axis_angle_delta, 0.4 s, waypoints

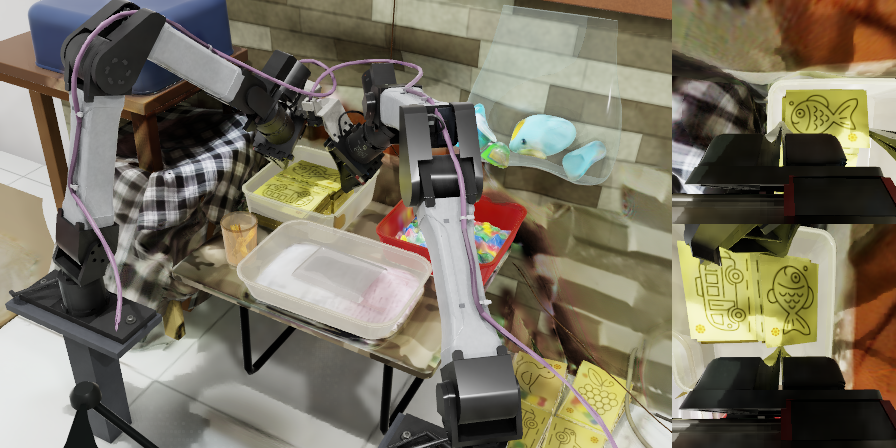R 442 99 55, 12 67 -74, 99 0 16, 0. L 446 230 65, 70 13 -70, 4 -99 -14, 0. Camera -569 -419 721, 74 39 -55, 48 -88 1

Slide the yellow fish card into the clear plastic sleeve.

right position: 0.0 0.0 0.0
left position: -0.6 -1.9 0.1; rotation: -0.89 -0.02 -0.45 6.2
